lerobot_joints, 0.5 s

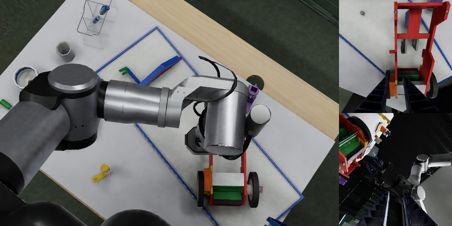R joints -17 -36 15 -47 -134 97 12, 273 -153 220, 4 100 -1, -67 3 74, 29. L joints -57 21 -54 -80 52 90 -7, 347 26 122, -1 0 -100, 59 -81 0, 30. Camera 146 -2 1197, 19 14 -97, 59 -81 0
{"right_j1.pos": -17.4, "right_j2.pos": -36.0, "right_j3.pos": 15.3, "right_j4.pos": -47.2, "right_j5.pos": -134.0, "right_j6.pos": 97.4, "right_j7.pos": 12.3, "right_grip.pos": 28, "left_j1.pos": -57.1, "left_j2.pos": 21.3, "left_j3.pos": -54.1, "left_j4.pos": -79.6, "left_j5.pos": 52.3, "left_j6.pos": 90.2, "left_j7.pos": -7.1, "left_grip.pos": 29}

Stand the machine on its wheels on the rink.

{"right_j1.pos": -15.6, "right_j2.pos": -37.1, "right_j3.pos": 17.7, "right_j4.pos": -48.9, "right_j5.pos": -138.8, "right_j6.pos": 96.8, "right_j7.pos": 16.0, "right_grip.pos": 29, "left_j1.pos": -58.0, "left_j2.pos": 21.8, "left_j3.pos": -55.3, "left_j4.pos": -79.5, "left_j5.pos": 53.1, "left_j6.pos": 89.5, "left_j7.pos": -7.5, "left_grip.pos": 29}
